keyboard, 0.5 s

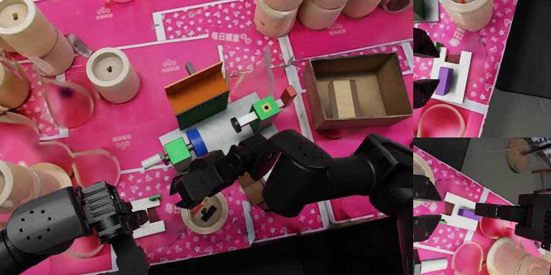R -64 800 61, -53 81 -26, -51 -5 86, 21. L -179 836 0, 1 100 0, -91 1 -42, 33. Camera 1021, 0 97 25, 100 0 0

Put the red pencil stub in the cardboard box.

R> d31 f43 s18 i5 q8 l11 x1
